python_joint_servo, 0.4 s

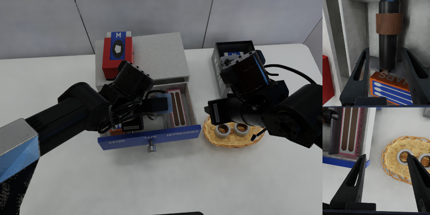R joints 32 96 -82 44 -5 19, 302 -157 194, 52 19 -84, 23 -97 -8, 54. L joints -44 117 -95 36 8 48, 346 34 127, 48 -24 -85, -88 -7 -47, 43. Camera 43 -8 686, 47 -2 -88, -5 -100 0
right.servo_j([0.559, 1.674, -1.427, 0.759, -0.087, 0.324])
right.gripper.move(0.054)
left.servo_j([-0.766, 2.047, -1.650, 0.628, 0.139, 0.836])
left.gripper.move(0.043)

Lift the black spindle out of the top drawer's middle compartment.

right.servo_j([0.560, 1.602, -1.258, 0.467, 0.031, 0.133])
right.gripper.move(0.056)
left.servo_j([-0.760, 2.056, -1.592, 0.560, 0.140, 0.834])
left.gripper.move(0.012)
